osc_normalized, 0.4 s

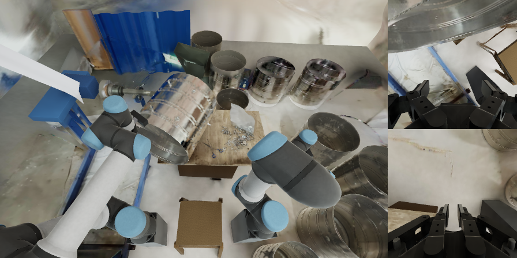R 309 -511 68, -1 0 -100, -100 -6 1, 16. L 324 310 310, 0 0 -100, -67 -74 0, 85. Camera -126 40 1070, 57 -2 -82, -3 -100 0

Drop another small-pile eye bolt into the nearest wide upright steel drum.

[0.474, 0.558, -0.001, -0.001, -0.006, 0.283, 0.62, 0.000, 0.000, 0.000, 0.000, 0.000, 0.000, -1.00]
